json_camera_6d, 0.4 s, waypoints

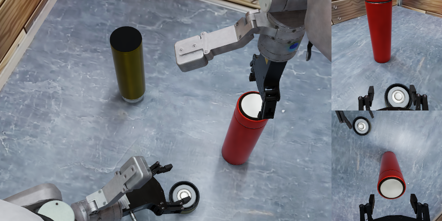R 164 -29 695, 2 48 88, -9 -87 48, 70. L 17 150 808, 81 -18 56, 47 77 -43, 69. Camera 865, 1 -47 -88
{"right": {"position": [0.164, -0.029, 0.695], "rotation": [-0.996, 0.090, -0.023, -0.090, -0.875, 0.476], "gripper": 0.070}, "left": {"position": [0.017, 0.150, 0.808], "rotation": [0.353, -0.613, -0.707, 0.467, 0.770, -0.434], "gripper": 0.069}}

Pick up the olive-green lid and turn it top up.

{"right": {"position": [0.164, -0.029, 0.695], "rotation": [-0.996, 0.091, -0.024, -0.092, -0.875, 0.475], "gripper": 0.070}, "left": {"position": [0.000, 0.179, 0.802], "rotation": [0.523, -0.662, -0.538, 0.518, 0.747, -0.416], "gripper": 0.070}}
